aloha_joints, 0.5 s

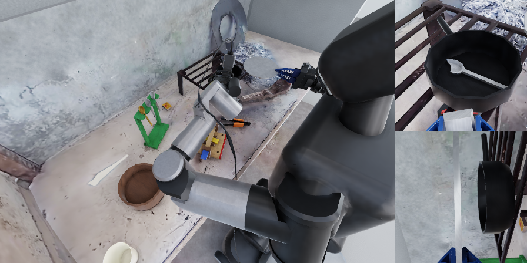R joints 51 -40 -32 -121 -168 38 -114, 297 -394 236, 96 28 0, 0 0 -100, 4. L joints -73 37 -56 -109 40 44 54, 446 -173 253, 48 -79 -39, -86 -52 -1, 22. Camera 106 382 750, 38 -43 -82, -74 -67 0
[-1.277, 0.654, -0.984, -1.897, 0.702, 0.760, 0.941, 0.21, 0.893, -0.706, -0.552, -2.108, -2.933, 0.655, -1.985, 0.04]

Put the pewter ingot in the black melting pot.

[-1.359, 0.548, -1.011, -1.768, 0.708, 0.763, 0.932, 0.00, 0.893, -0.706, -0.552, -2.108, -2.933, 0.655, -1.985, 0.00]
